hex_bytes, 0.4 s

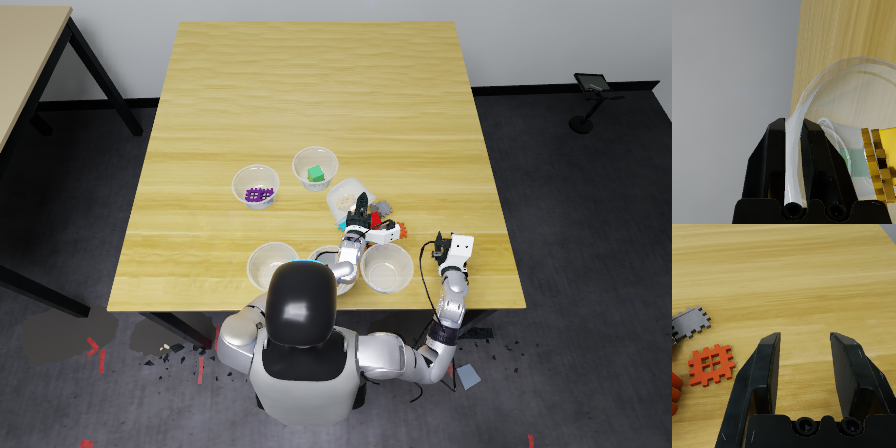R 304 896 436, 10 27 96, 99 1 -10, 29. L 86 855 528, 20 8 98, 6 99 -10, 9. Camera 1028, 1 89 46, 100 -1 0

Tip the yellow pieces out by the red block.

800800800800800800A0A77F74187489780E8B9F2D
